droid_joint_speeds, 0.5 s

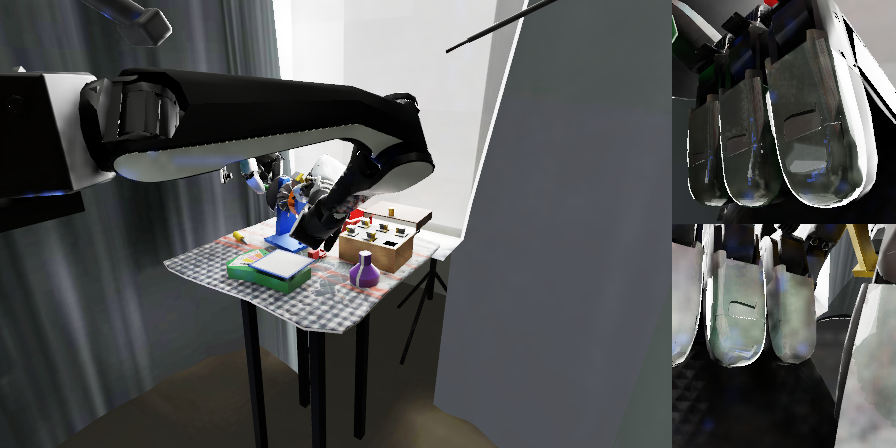R joints -39 -78 60 -150 -76 122, 465 19 166, -1 98 18, -86 9 -50, 10, tips 52 91 63, 57 58 69, 21 78 1, 33 77 -15, 45 76 -30. L joints 11 -57 77 -32 22 63, 478 153 131, -26 -79 -55, 96 -17 -21, 13, tips 28 -99 67, 31 -62 74, 12 -85 1, 27 -83 -11, 43 -81 -24. Camera -200 -564 416, 75 55 -37, 59 -81 0

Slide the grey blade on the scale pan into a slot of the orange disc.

[0.05, -0.04, -0.01, 0.06, 0.04, -0.15, 1.00, 0.000, 0.000, 0.000, 0.000, 0.000, 0.000, 0.000, 0.000, 0.000, 0.000, 0.000, 0.000, 0.000, 0.000, 0.000, 0.00, 0.00, 0.00, 0.00, 0.00, 0.00, 1.00, 0.000, 0.000, 0.000, 0.000, 0.000, 0.000, 0.000, 0.000, 0.000, 0.000, 0.000, 0.000, 0.000, 0.000, 0.000]
